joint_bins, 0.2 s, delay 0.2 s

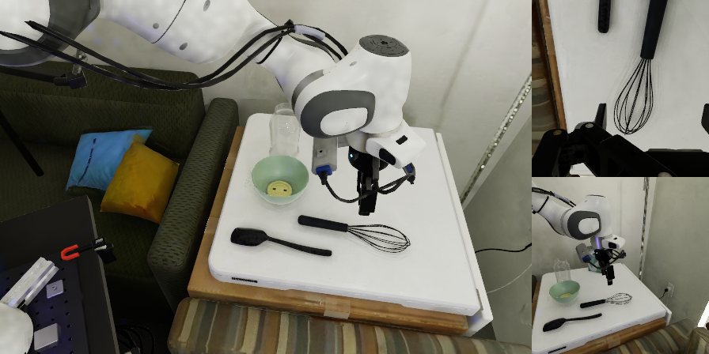R joints 18 46 -24 -89 20 137 21, 726 -32 157, 9 -6 -99, 56 83 1, 88. Camera 343 -363 739, 29 60 -74, 90 -43 0

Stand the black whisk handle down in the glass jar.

121 129 132 132 127 127 131 254
